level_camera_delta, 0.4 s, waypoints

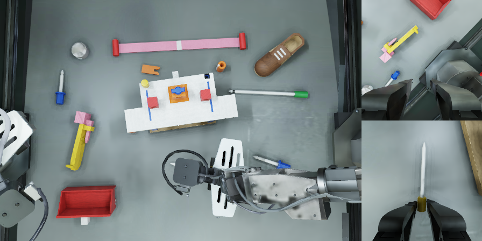R 74 669 -74, -22 98 0, 15 3 99, 14. L -306 507 -13, -11 99 -1, -76 -9 -64, 25. Camera 714, -1 100 7, 100 1 0

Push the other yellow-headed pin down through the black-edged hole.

R495397540475541514486 L502502502502500502501
